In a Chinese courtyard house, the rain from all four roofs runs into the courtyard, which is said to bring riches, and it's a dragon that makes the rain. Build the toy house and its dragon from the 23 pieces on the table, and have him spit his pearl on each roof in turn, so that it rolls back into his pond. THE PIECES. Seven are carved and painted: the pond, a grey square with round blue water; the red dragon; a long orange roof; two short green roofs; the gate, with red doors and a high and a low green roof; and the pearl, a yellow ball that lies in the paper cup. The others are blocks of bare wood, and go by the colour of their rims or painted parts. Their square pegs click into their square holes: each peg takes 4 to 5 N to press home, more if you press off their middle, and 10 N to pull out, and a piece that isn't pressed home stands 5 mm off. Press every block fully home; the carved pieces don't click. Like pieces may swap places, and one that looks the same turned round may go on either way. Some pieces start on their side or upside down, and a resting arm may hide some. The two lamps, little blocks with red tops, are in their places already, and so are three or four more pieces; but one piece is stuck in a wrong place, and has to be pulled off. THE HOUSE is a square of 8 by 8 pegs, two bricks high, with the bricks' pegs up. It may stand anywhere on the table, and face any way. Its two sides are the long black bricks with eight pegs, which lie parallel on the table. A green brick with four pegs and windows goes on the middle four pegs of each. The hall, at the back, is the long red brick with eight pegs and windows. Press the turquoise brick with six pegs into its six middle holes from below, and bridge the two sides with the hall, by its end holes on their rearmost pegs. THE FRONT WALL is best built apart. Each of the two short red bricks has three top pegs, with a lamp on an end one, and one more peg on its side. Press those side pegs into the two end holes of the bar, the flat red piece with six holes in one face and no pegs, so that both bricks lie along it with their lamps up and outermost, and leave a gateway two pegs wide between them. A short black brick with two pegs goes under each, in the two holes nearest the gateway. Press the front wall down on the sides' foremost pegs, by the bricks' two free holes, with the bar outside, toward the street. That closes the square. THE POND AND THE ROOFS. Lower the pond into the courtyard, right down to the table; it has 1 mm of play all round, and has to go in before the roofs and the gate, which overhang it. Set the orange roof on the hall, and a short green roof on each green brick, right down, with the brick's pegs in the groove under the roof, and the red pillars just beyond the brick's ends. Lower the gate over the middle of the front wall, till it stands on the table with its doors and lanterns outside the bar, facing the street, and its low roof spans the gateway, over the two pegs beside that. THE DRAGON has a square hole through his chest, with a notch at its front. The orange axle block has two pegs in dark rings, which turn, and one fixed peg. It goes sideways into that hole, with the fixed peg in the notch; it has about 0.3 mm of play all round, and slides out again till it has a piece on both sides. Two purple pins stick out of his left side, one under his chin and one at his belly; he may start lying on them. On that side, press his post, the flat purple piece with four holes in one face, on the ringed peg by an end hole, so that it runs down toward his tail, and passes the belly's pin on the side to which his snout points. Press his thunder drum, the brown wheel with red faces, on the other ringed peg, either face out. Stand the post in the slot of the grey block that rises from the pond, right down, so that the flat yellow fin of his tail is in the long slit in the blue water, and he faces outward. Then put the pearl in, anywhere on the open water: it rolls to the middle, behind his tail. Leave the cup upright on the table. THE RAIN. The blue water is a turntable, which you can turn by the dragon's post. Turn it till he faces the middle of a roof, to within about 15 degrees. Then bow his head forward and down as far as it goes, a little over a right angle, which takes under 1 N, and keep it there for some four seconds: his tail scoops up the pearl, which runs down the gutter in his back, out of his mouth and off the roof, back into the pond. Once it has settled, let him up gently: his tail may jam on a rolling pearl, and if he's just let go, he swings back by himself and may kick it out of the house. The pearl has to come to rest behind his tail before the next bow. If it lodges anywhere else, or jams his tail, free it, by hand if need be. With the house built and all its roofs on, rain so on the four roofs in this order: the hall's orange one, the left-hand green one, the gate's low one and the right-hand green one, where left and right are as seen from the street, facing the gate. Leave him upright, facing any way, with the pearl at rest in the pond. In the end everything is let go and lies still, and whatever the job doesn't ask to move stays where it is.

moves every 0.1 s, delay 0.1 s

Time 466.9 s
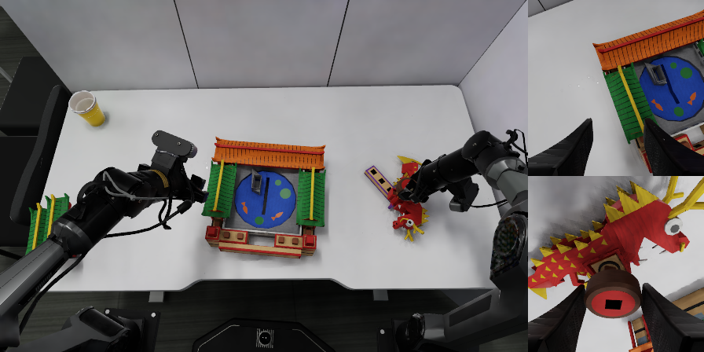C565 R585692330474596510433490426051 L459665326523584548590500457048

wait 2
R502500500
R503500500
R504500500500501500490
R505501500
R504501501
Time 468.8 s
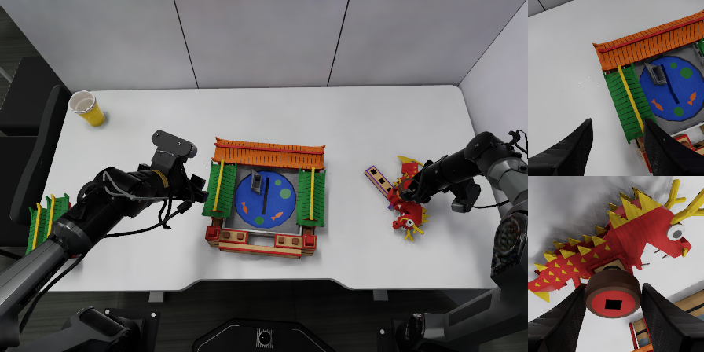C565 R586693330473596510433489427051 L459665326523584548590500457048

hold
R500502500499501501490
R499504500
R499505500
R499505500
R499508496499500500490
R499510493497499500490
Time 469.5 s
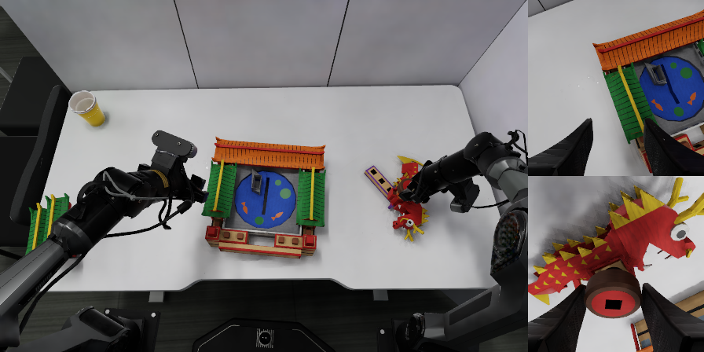C565 R586694331473596511432489427051 L459665326523584548590500457048

R499509492497499500490
R499506493
R499505494
R499505493
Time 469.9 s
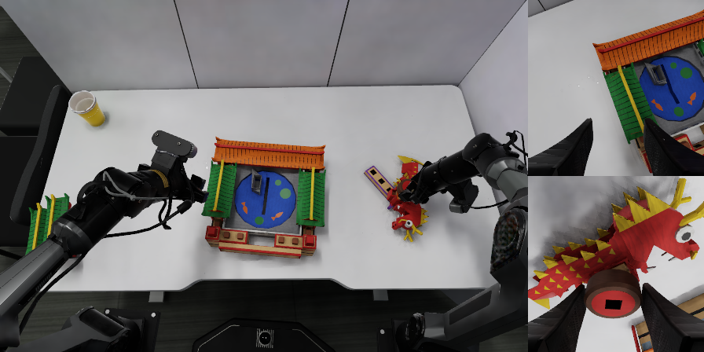C565 R586695331473596510432489427051 L459665326523584548590500457048

R499505493
R499505493
R499505493
R499505493
R499505494
R499505494
R497506492498498500490
R495507489497497499490
R493507488497497499490
R493507487497497498490
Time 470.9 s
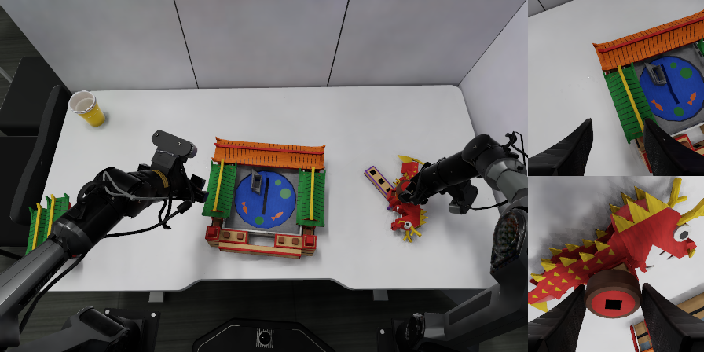C565 R586695330473596511433489427051 L459665326523584548590500457048

R494507488497497499490
R495507489497497499490
R495507489496497500490
R495507489496497500490
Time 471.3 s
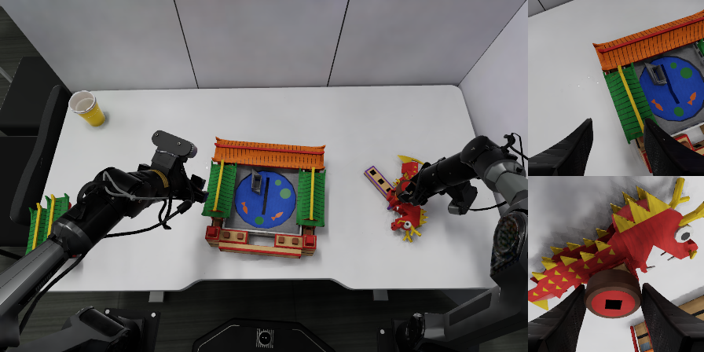C565 R586695330474596512433491426051 L459665326523584548590500457048

R495507489496497500490
R495507489496497500490
R495507489496497500490
R495507489496497500490
R493507487498497498490
R491508485499496495490
R489508483500496494490
R488508482499496494490
R490508483498497497490
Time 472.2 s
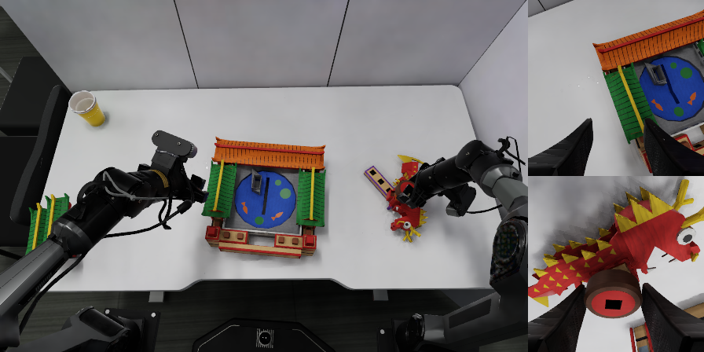C565 R585695329481597517434500425051 L459665326523584548590500457048

R492509484496498499490
R493509485495498501490
R493509485494498501490
R493509485494498501490
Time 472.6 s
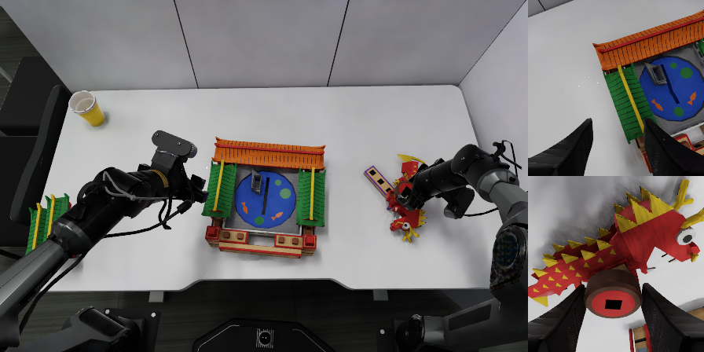C565 R584694329482597519434502425051 L459665326523584548590500457048

R493509485494499501490
R493509485494498501490
R493509485494498501490
R495520482491498500490
R498530479488498500490
R497529480489498500490
R496527479489498500490
R495524480489498500490
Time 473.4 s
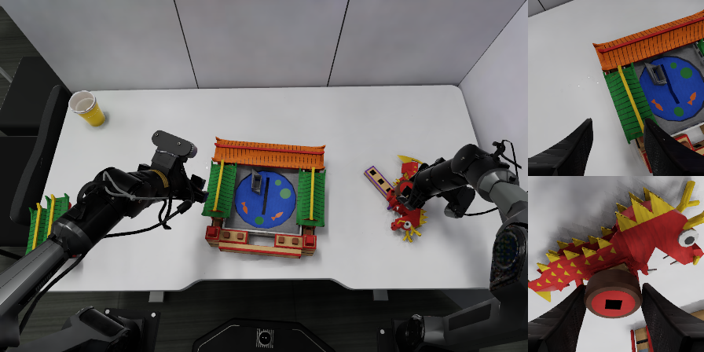C565 R585695330483597519434504425051 L459665326523584548590500457048

R495524479489498501490
R495524479489498501490
R495524479489498501490
R495524480489498501490
R495524479490498501490
R497527480488498502490
R499531481486498504490
R497536475483498504490
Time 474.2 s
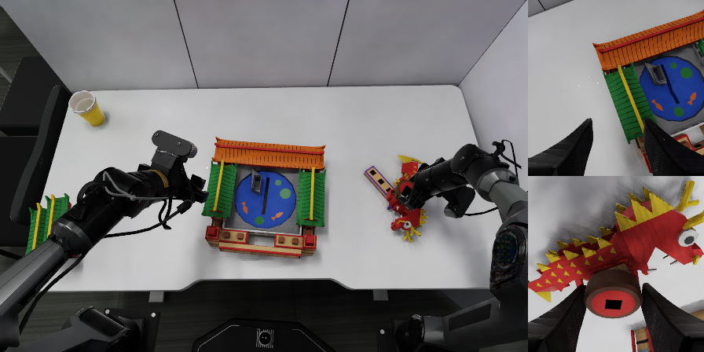C565 R585695330482597517435502424051 L459665326523584548590500457048

R495542468482497503490
R496540468484497502490
R496539469484497502490
R496539469484497502490
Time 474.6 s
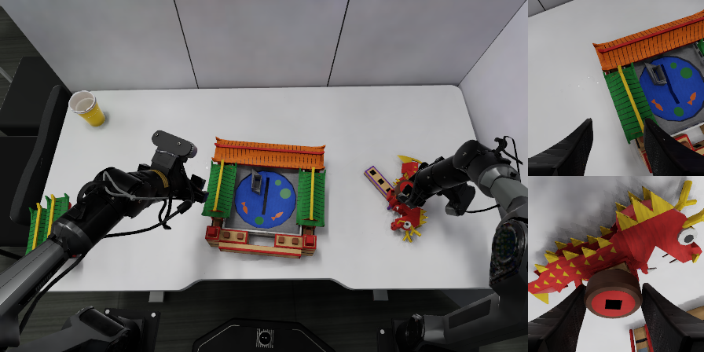C565 R585695330481597516435499424051 L459665326523584548590500457048

R496539469485498501490
R496531478489499501490
R497522486493499501490
R497523486492499501490
R497524485492499501490
R497524485492499501490
R497525484492499501490
R497524485492499501490
R497524485492499501490
R497524485492499501490
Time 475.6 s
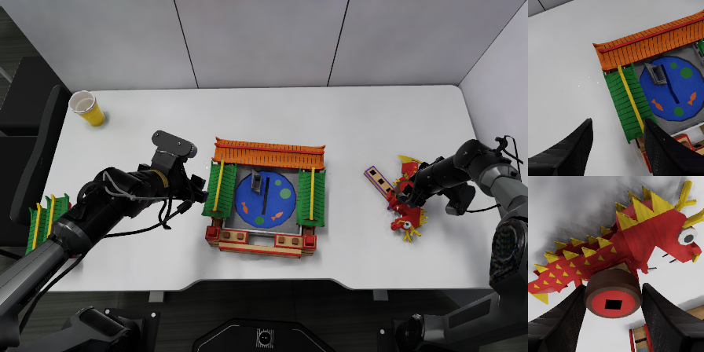C565 R585695330480597516435499424051 L459665326523584548590500457048

R497524485492499501490
R498526484492499500490
R499528483491498500490
R498532478489498500490
R498537473487497500490
R497541469485497500490
R496545464483496500490
R496545465483497500490
R497544465484497500490
R498544465484497500490
R498544465484497500490
R498538471486497500490
R498533477489498500490
R498528483491498500490
R499522488494499500490
R499523488493499500490
R499524487493499500490
R499524486493499500490
R498525486493499500490
R499524487493499500490
R499524487493499500490
R499524487493499500490
R499524486493499500490
R499526485492498500490
R499528484491498500490
R498533479489498500490
R498538474487498500490
R497541469485497500490
R497545465483497500490
R497545465484497501490
R497544466484497501490
R497544466484497500490
R497544466484497500490
R497539472486498500490
R498533478489498500490
R499528483491499500490
R499523488494499500490
R499523488493499500490
R499524487493499500490
R499524487493499500490
R499525486493499500490
R499524487493499500490
R499524487493499500490
R499524487493499500490
R499525486493499500490
R500512493496500500490
R500500501500500500490
R500496498
R500492497
R499486496498502500490
R498481496499505500490
R498486496499505500490
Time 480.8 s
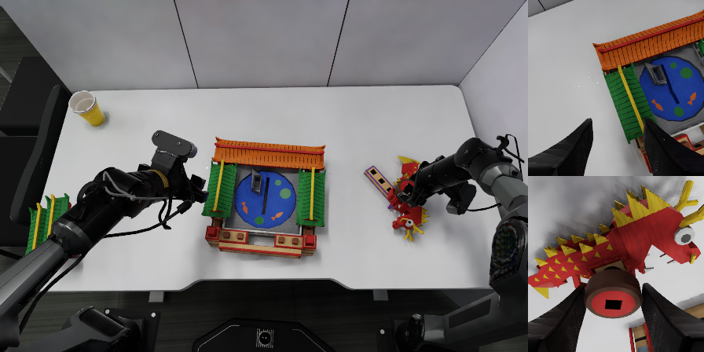C565 R585693330480597515434498425051 L459665326523584548590500457048

R498493497500504500490
R498501497
R499505498
R499504498
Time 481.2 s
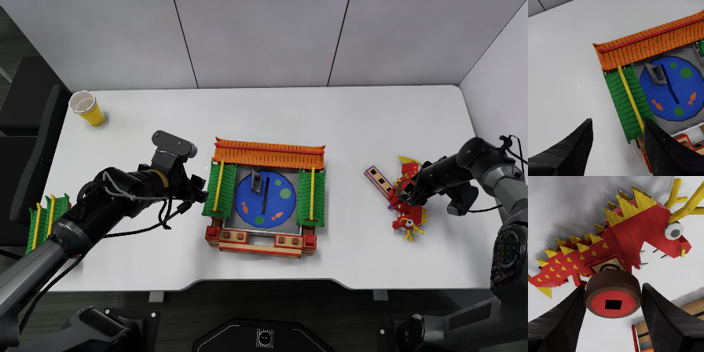C565 R585692329480597515431497427051 L459665326523584548590500457048

hold
hold
R498500499
R498500499
